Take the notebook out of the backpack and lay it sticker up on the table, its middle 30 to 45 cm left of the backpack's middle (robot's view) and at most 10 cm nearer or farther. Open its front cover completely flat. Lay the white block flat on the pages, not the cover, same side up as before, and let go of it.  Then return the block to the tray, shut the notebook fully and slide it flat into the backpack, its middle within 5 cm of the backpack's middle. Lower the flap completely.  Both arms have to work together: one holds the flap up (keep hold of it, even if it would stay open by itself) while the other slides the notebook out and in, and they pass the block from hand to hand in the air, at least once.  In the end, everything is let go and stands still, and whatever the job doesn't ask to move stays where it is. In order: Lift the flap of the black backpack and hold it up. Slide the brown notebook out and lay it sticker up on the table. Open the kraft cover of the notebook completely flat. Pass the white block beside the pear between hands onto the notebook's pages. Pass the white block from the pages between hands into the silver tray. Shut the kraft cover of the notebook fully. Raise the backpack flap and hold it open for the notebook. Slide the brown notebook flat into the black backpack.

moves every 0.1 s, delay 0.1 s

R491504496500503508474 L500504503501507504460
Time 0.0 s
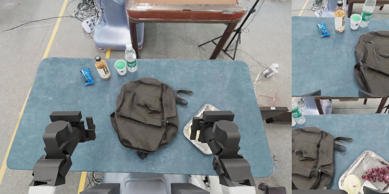C566 R556662285497566575600502503073 L434662285498565576600500502074

R481508491500506515474 L500508505502514508460
R474513486499509522487 L500514506501520512465
R468522482496509526508 L500523503499523515486
R465528481494508528500 L499529501497524516506
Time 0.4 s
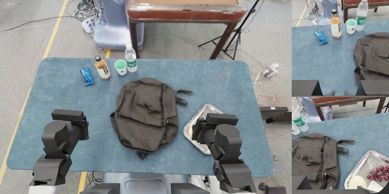C566 R552660283494561579599516495049 L434660289504559580599509488025

R464529482493509529500 L499530502497525516500
R464528481493509529500 L499530503497525516500
R464526481494509529500 L500532504497525516500
R465526480494509529500 L500535504496525516500
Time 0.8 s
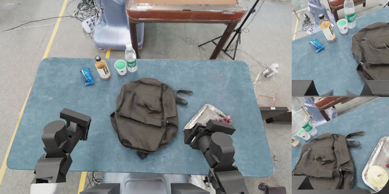C566 R544664279486559579592538488048 L434662290511558580592523470025

R465527480493509529500 L500537504496525516500
R466527480492509529500 L500536504497526516500
R466528480492510529500 L500535504497526516500
R467528480492510529500 L500535504497526516500
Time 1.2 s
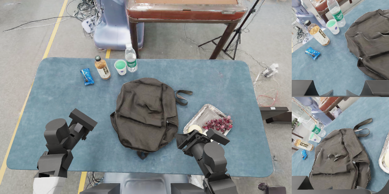C566 R534667274477554581577561481048 L433667292520560578578538450025

R469528481491511528500 L501535504497526516500
R472529482491512528500 L501535504498526516500
R475530483491513527500 L500535504498526515500
R477531483491513526500 L500535503498526515500
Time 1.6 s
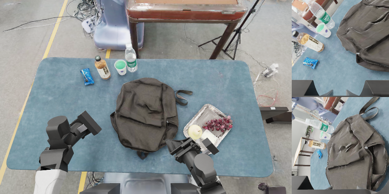C566 R523670269467547582555580476048 L433671295529562573557550435025

R478530485491514526500 L500535503497526515500
R479530486491514525500 L501534502497526515500
R480531487490515525500 L501531503498526515500
R481534488490515525500 L500522503500519511500
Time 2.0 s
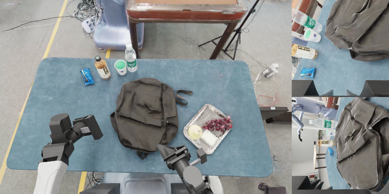C566 R513674264461539584529591471048 L433678296536568564532556424025

R483537489491516524500 L500514502500512507500
R488544492491515519500 L500509501500506503500
R494550495490514513500 L500510500498503501500
R500550498490512508500 L500511499497502500500
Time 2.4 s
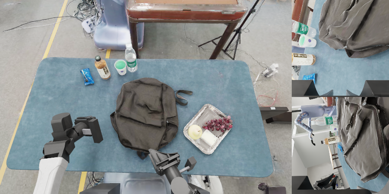C566 R502679259459530586499594467048 L433680297538569561518560422025

R505542498492509504500 L499511499497501500500
R507538499493507500500 L499510499497501500500
R507536498494505498500 L499507498
R505536497495503497500 L500505498
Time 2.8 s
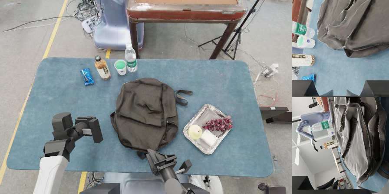C566 R501685260463529588490593465048 L432682297538570560517558421025

R506536495495502496500 L500503499
R506536495494501495500 L500503499
R506535494495501495500 L500502499
R506533494495501495500
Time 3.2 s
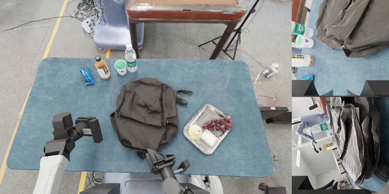C566 R500688261463529588489593465048 L433682297539570559517558420025

R507533494495501494500
R507529494495500495500
R507526493495500495500
R507525493495500495500
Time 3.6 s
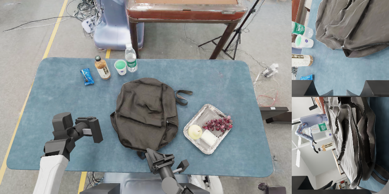C566 R500690261464529588489593465048 L433682297539571559517558420025

R507524493495500495500
R508524493495500495500
R508523493495500495500
R506519494496500496500
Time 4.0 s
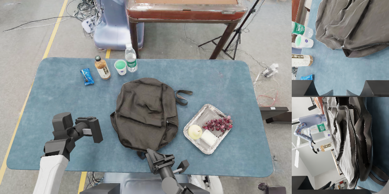C566 R501693261464531588490593464048 L433682297539571559517558420025

R503511496497500498500
R501506498
R500503499
hold
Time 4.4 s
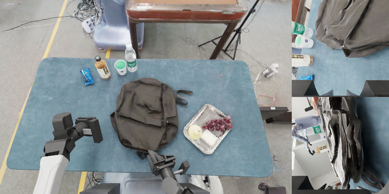C566 R502696260465534587492592461048 L433682297539571559517558420025

hold
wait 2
R499502506
R497504512
R495503516
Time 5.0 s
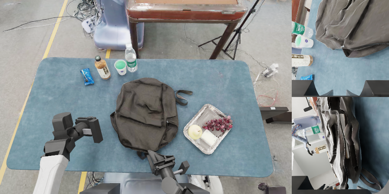C566 R502698260466536587493591460048 L433682297539571559517558420025

R494499517
R492493517503498502500
R491487514504497502500
R490486515504497502500
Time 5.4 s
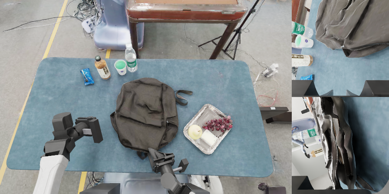C566 R502702263467538586494590458048 L433682297539571559517558420025

R489486515504497502500
R489486517504498502500
R490486517504498502500
R491486516504498502500
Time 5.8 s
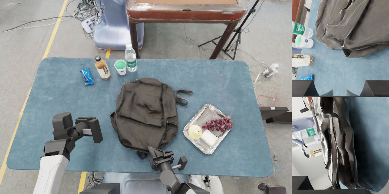C566 R501703265466538586494590457048 L433682297539571559517558420025

R491486513504498502500
R492485510505498502500
R492484510505499502500
R493485510504499502500
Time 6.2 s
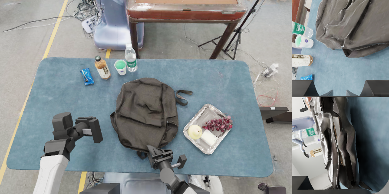C566 R501703266466538586495590457048 L433682297539571559517558420025

R493485510504499502500
R494485509504499502500
R496487508504500502500
R498491506503501502500
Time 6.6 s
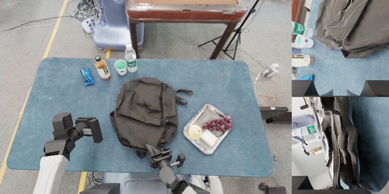C566 R499701267463537586495591459048 L433682297539571559517558420025

R500496502
R503504499
R504506498
R503506498
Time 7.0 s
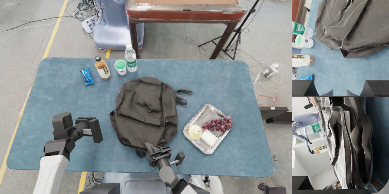C566 R498698269463533587492592462048 L433682297539571559517558420025

R503506498
R503505498
R503505498
R503505498
R502505497
R502505497
R502504498
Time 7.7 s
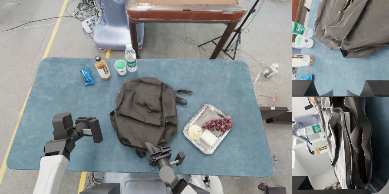C566 R499698269464533587492592462048 L433682297539571559517558420025

R501503498
R500502499
hold
hold
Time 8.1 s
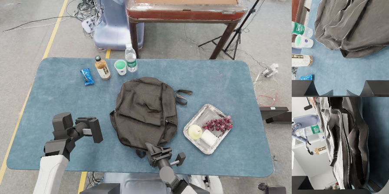C566 R499699268464534587493592461048 L433682297539571559517558420025

hold
R500500499500500500493
R500500499500500500493
R499500500500500500487
R499499500500500500487
R500499500500500500487
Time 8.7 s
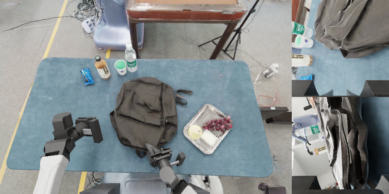C566 R499699268464534587493592461022 L433682297539571559517558420025

R500498501500500501487
R499498501500500501487
R499498500500500501492
R499498500501499500495
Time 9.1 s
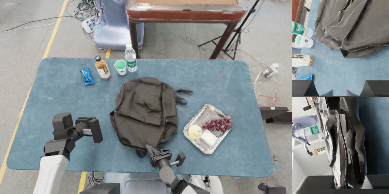C566 R499699268464535587493591460012 L433682297539571559517558420025

R499498500501499500495
R499496501
R500493501
R500489502
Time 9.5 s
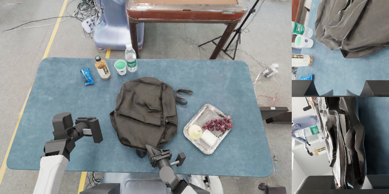C566 R499699268464535587492591460012 L433682297539571559517558420025

R500487503
R500485505
R499483506
R499474509498499501490
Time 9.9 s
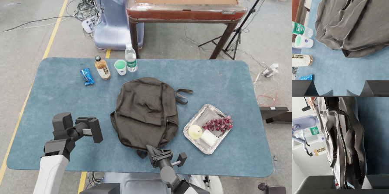C566 R500698268465537586493591458011 L433682297539571559517558420025

R500466511493498503490
R501456515491498506490
R500452516489497508490
R498449518487496509490
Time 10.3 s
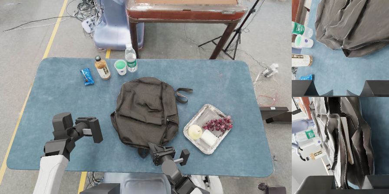C566 R503693271466549580494584446011 L433682297539571559517558420025

R498444520487496510490
R498441523486496511490
R498439526486496512490
R497442529485495512490
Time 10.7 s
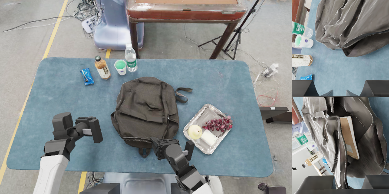C566 R505681276464565567491569428011 L433682297539571559517558420025

R498445530485495512490
R498447532485496511490
R499447534486496511490
R499448536487496511490
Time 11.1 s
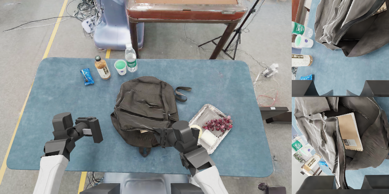C566 R507669284460578548488548413010 L433682297539571559517558420025

R500450537487496511490
R497462528494497510490
R495473518501498508490
R494483507503498506490
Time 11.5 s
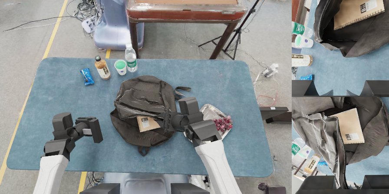C566 R509660293455583534486532406010 L433682297539571559517558420025

R494484505503498506490
R494484505503498506490
R494484505503498506490
R495486504502498505490
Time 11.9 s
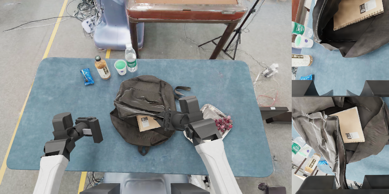C566 R509659294454582534486532406010 L433682297539571559517558420025

R496489502502498503490
R497494501
R498496500
R498497499
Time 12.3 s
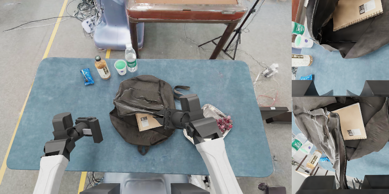C566 R508656295451580535486532406010 L433682297539571559517558420025

R499497499
R499498499
R499498499
R499498499
R499498499
R499498499
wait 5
R501499498 L514503495502507502500
R501499495 L527507491504515505500
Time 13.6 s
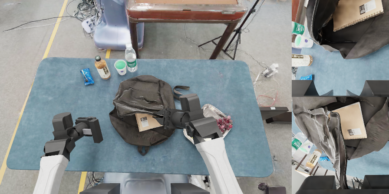C566 R508656295451580535486532406010 L433683297539571559517557420025

R501499493 L538507488506521507500
R502499490 L546499488509525509500
R502499488 L546494490511526509500
R503499486 L545495490512526509500
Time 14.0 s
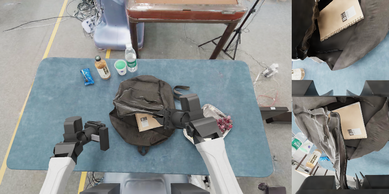C566 R508656295451580535486532406010 L443689292545574551499557418025

R503499486 L544497490512526509500
R502499487 L544499488511526509500
R502500489 L543498489511526509500
R502500489 L543498489512525509500
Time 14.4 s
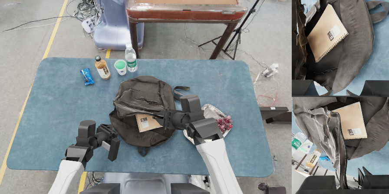C566 R508656294451580535486532406010 L458692288552575541470561427025

R502500490 L543501491512525509500
R502500490 L543506490511525509500
R501500492 L530504494508518507500
R501500496 L523514500506513505500
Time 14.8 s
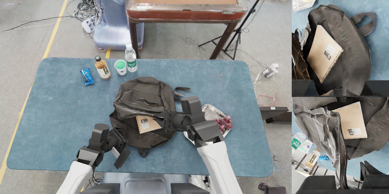C566 R508656292451580535486532406010 L471693285555576535449564442025

L518522505504509504500
L517525503502507503500
L515523501501506503500
L514517503501505501500
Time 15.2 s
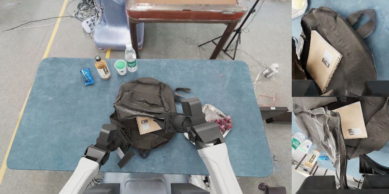C566 R508656291451580535486532406010 L474700287555576534444564447025

L514513503501505501500
L511509501501504501500
L512507500501504501500
L512505502501504500500
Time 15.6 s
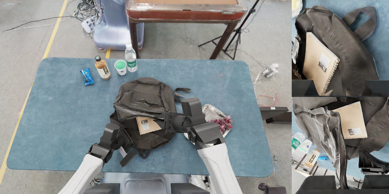C566 R508656291451580535486532406010 L476704288556576532443564448025

L513506502501504500500
L512504502501503500500
L513501502502504500500
L514501503502504500500
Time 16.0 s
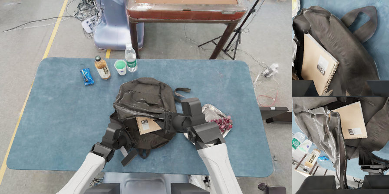C566 R508656291451580535487533406010 L478706288556577531442563449025

L513501504502504500500
L512499504502503500500
L510498503502503500500
L509498503
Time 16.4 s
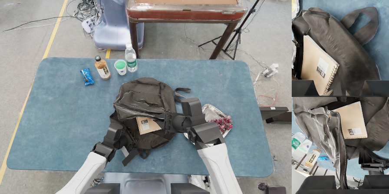C566 R508656291451580535486533406010 L479707288556577531441563450025

L509498504
L509498503
L507497503
L505496504
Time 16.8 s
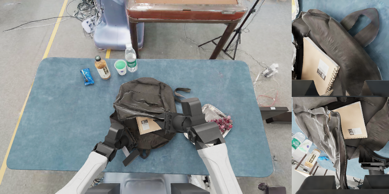C566 R508656291451580535486533406010 L480707288556577530440563451025

L503496504
L502496503
L501496503
L501496502
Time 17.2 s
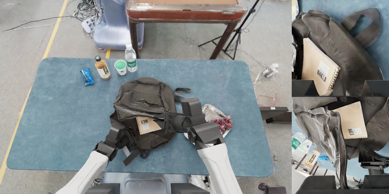C566 R508656291451580535486533406010 L481708288556577530440563451025

L501496502
L501497501
L500497501
L500498501
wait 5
L503500500
L505501499500501500500
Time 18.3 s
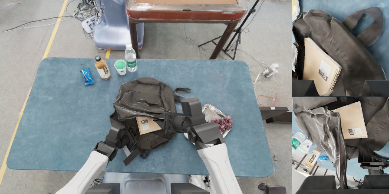C566 R508656291451580535486533406010 L481707289557577530440564452025

L507503498
L508506497499502500500
L507507498
L506509497498502500500
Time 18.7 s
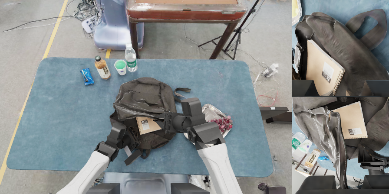C566 R508656291451580535486533406010 L483706289558576531439565454025

L506510497
L507509497
L508509496498502501500
L507509497498502501500
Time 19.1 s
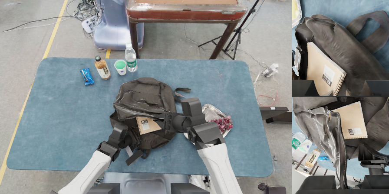C566 R508656291451580535486533406010 L485707289558575530439565455025

L506508498
L505508498498501501500
L504508498
L502508498
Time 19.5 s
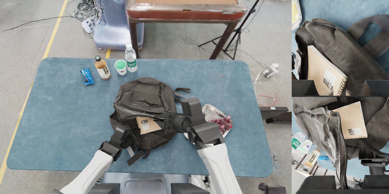C566 R508656291451580535486533406010 L488708289559576529438565456025

L500507498
L500507498
L500507498
L500507498
L500506498
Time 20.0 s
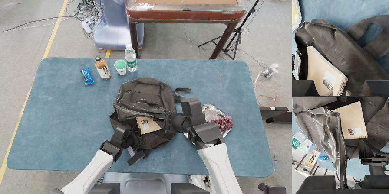C566 R508656291451580535486533406010 L488708289559576528437565456025

L499504499
L499502499
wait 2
L502502499499501500500
L504503499
L508502499
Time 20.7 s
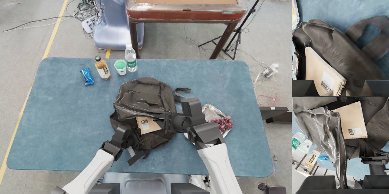C566 R508656291451580535486533406010 L488710288558577527437564456025

L511500500500502499500
L512499502
L512499503
L513498503
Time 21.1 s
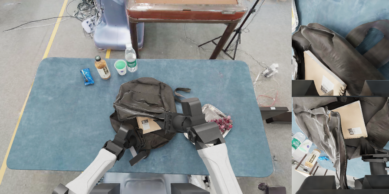C566 R508656291451580535486533407010 L491711288559577526436563457025

L514498503
L515498502
L516499502
L516499501
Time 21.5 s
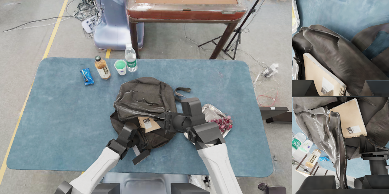C566 R508656291451580536486533407010 L494711289558577526436563457025

L515499502
L514498502
L513498503
L511498504
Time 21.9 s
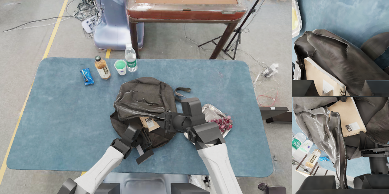C566 R508656291451580536486533407010 L499711290559577526436563457025

L510497504
L510496502500499499500
R498499499 L511494500500498499500
R498499498 L512492499500497499500
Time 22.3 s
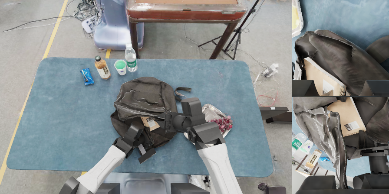C566 R509656292452580536486534407010 L500711291558577527436563456025

R498499499 L514491498500497498500
R498499499 L515489497500498498500
R498499499 L515488496500498497500
R498499499 L515487495500498496500
